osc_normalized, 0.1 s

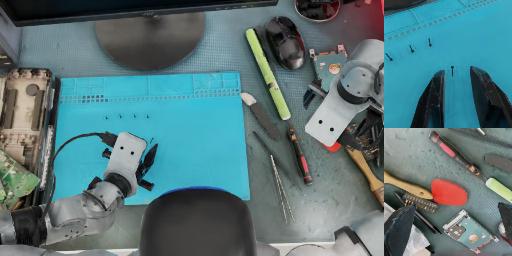R 263 -228 124, -8 5 -100, 64 76 -1, 81. L 257 89 28, 76 -42 -49, -47 -88 1, 22. Camera -2 15 851, 33 -1 -94, -3 -100 0

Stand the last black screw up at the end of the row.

[0.000, 0.000, 0.000, 0.000, 0.000, 0.000, -0.99, 0.008, -0.008, -0.028, 0.000, 0.000, 0.000, 0.46]
